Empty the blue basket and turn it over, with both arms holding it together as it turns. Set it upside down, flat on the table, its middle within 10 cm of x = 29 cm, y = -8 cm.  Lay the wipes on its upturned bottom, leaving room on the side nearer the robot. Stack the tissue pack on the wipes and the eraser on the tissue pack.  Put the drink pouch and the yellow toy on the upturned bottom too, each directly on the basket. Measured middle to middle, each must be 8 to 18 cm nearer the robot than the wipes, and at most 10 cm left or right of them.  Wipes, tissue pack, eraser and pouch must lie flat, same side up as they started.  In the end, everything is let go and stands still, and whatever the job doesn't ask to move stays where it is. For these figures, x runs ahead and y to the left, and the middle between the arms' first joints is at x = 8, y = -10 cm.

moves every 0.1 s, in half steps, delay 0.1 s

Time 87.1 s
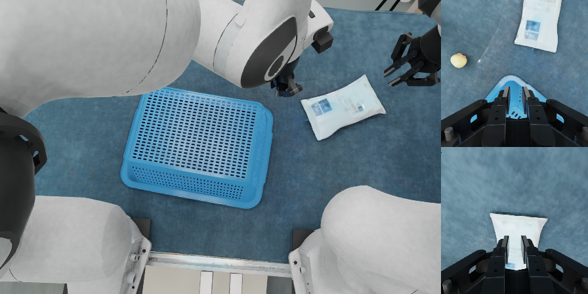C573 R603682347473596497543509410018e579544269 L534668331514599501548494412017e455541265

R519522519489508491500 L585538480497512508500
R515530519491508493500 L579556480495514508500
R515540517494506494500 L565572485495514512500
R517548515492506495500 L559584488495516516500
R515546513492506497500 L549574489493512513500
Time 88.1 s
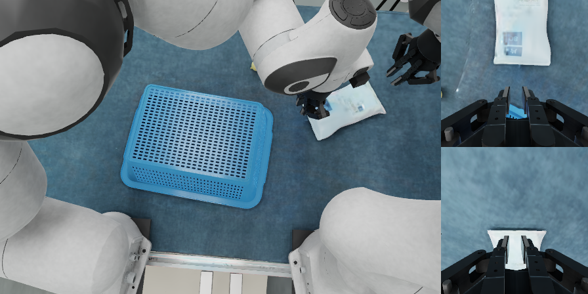C573 R607687350479598494539503408018e582546274 L549685328503600501534500406017e462551289

R509530511494504496500 L512544495
R507530512494504498500 L514540495
R507530512496504498500 L514538497
R509530509 L514538497
R509530509494502498500 L512538497498500502500
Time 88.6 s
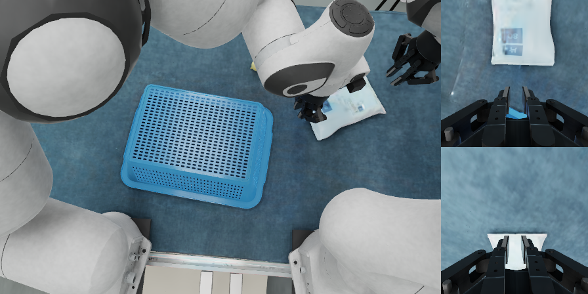C573 R608688350481598494538502408018e583547275 L549689328502600501534500406017e464554292

R507528508494502498500 L512532497
R505526510494502498500 L512526495
R505524510 L514522497
R505522510 L514518497
R505522508 L512518497
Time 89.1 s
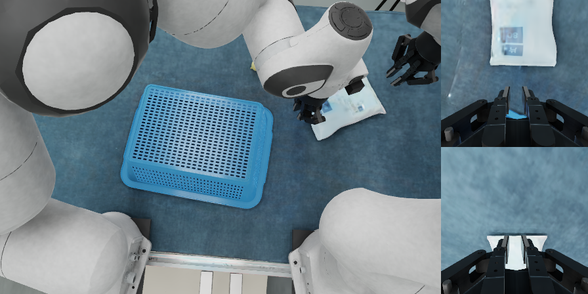C573 R608689350481598494538501408018e583548276 L549691328501600500533500406017e465555294

R503522508 L512518495
R502516506 L510518495
R502510504 L508514497
L504508500
hold
